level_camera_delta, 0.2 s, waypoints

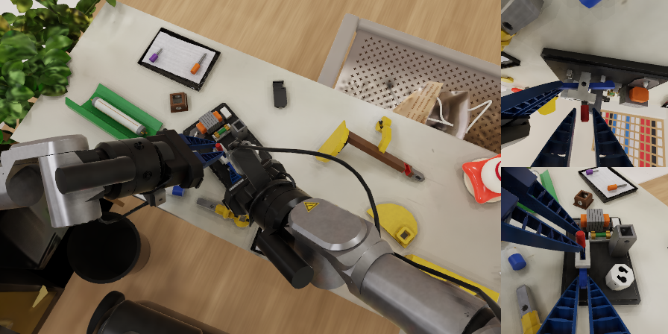R -28 715 208, -46 68 57, 78 0 63, 10. L -68 682 241, 66 67 36, -61 19 77, 21. Camera 758, 0 96 29, 100 0 0

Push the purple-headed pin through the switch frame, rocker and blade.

R501501500500500500490 L485484492500500501499
